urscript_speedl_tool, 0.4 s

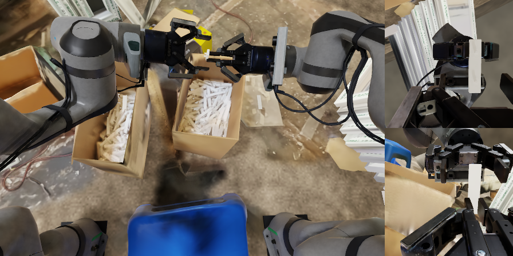R 58 509 377, -100 -2 5, 6 -43 90, 14. L 46 472 360, 97 25 6, 5 -42 91, 74. Camera 907, 1 95 32, 100 -1 0

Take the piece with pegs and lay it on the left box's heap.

speedl(in_tool([0.000, 0.001, 0.002, 0.00, 0.00, 0.00]), a=5) # right
rq_move(255) # right
speedl(in_tool([0.000, -0.002, -0.001, 0.00, 0.00, 0.00]), a=5) # left
rq_move(39) # left
